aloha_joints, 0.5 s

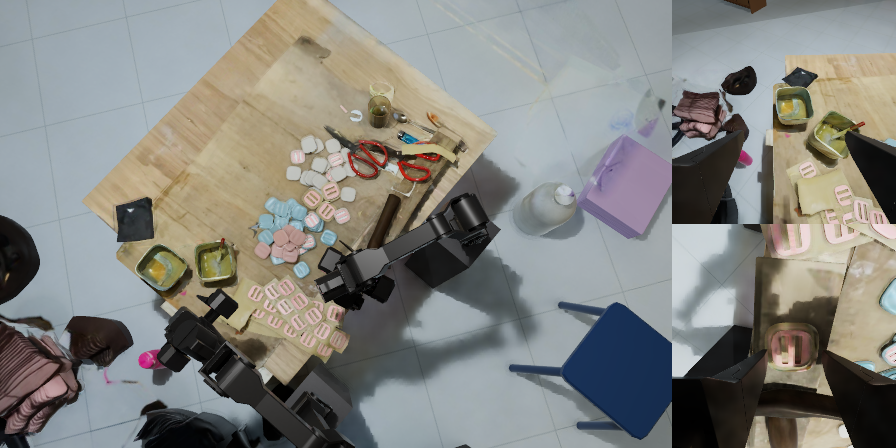R joints 67 103 79 -65 4 -36, 144 -10 78, 8 -1 -100, 97 23 8, 45. L joints 1 70 73 -43 0 1, 353 314 273, 77 1 -64, 0 -100 -2, 86. Camera 62 141 1491, 14 -15 -98, -75 -66 -1
[0.011, 1.214, 1.278, -0.755, 0.001, 0.022, 1.00, 1.168, 1.796, 1.379, -1.127, 0.078, -0.636, 0.52]

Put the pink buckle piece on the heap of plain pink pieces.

[0.011, 1.214, 1.278, -0.755, 0.001, 0.022, 1.00, 1.168, 1.801, 1.343, -1.088, 0.078, -0.636, 0.50]
